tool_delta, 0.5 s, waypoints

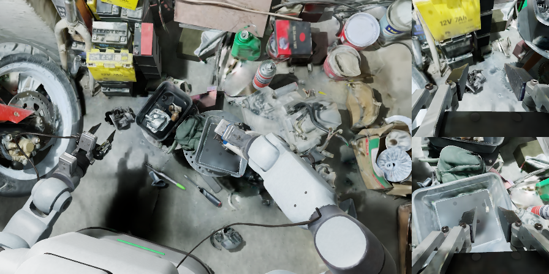R 62 1272 186, -30 90 31, 51 -13 85, 31. L -310 1346 208, 34 61 72, 91 -2 -42, 51. Camera 1624, 0 99 13, 100 0 0

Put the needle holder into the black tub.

R458502514498507499499 L500500500500500500499
